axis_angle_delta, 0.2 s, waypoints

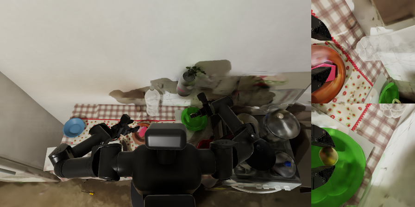R 460 -260 84, 18 40 -90, 48 -83 -27, 37. L 382 187 119, 51 -51 -69, -71 -70 0, 55. Camera -155 39 1399, 49 -1 -87, -2 -100 -1

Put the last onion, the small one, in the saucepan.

right position: -0.7 -5.3 3.8; rotation: -0.17 -0.32 -0.93 13.4; gripper: 0.0
left position: 0.0 0.0 0.0; rotation: 0.53 0.73 -0.43 0.1; gripper: 5.5
